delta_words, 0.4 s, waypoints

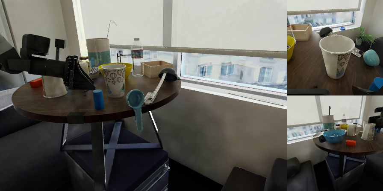R -197 189 595, 92 25 32, 33 -4 -94, 74. Camera 240, -1 37 93, 100 3 0

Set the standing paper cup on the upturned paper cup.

R right 42 down 29 away 19 tipnear 1 cw 4 tipright 1
